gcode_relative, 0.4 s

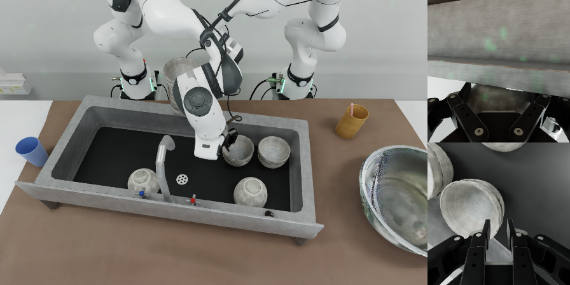R 526 6 121, -23 23 -95, 46 -83 -31, 26. L 348 -127 135, 87 -48 -10, 48 88 -1, 85. Camera 1046 -44 895, -58 2 -81, 1 100 2

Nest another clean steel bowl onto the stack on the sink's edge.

T1 G91 G1 X-4.7 Y4.3 Z-21.0 A0.0 B0.0 C0.0 S26.5
T2 G91 G1 X0.0 Y0.0 Z0.0 A0.0 B0.0 C0.0 S81.6
